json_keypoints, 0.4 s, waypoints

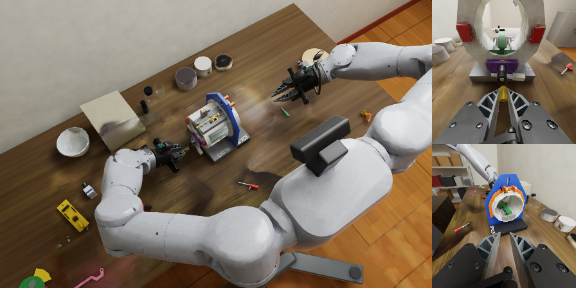R 363 -230 174, 26 85 -46, 95 -30 0, 16. L 418 118 55, 3 -84 -55, -100 -4 0, 11. Camera -34 286 1134, 35 -23 -91, -56 -83 0
{"right": {"points": [331.2, -331.3, 228.8, 345.8, -224.1, 173.8, 380.2, -234.9, 173.8]}, "left": {"points": [414.9, 218.2, 120.1, 402.6, 117.2, 54.6, 434.1, 118.3, 54.6]}}

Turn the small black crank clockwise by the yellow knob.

{"right": {"points": [331.1, -331.0, 228.9, 345.6, -223.8, 173.8, 380.5, -234.7, 173.9]}, "left": {"points": [424.7, 218.4, 121.4, 418.3, 117.6, 55.9, 438.2, 118.3, 55.9]}}
